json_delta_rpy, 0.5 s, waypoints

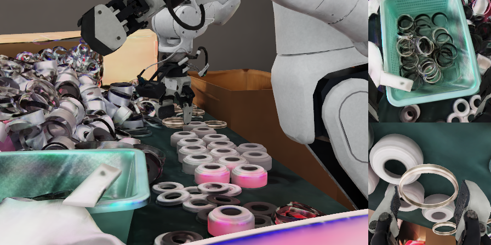R 260 -165 56, 0 0 -100, 61 -79 0, 71. L 461 357 282, 80 -20 -57, -23 -97 2, 120. Camera 472 1114 317, -18 -96 -20, -98 18 0

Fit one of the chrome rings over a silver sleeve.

{"right": {"position": {"x": -13.6, "y": 43.0, "z": -11.0}, "rotation": {"roll": 0.2, "pitch": 0.1, "yaw": 12.7}, "grip": 0.46}}
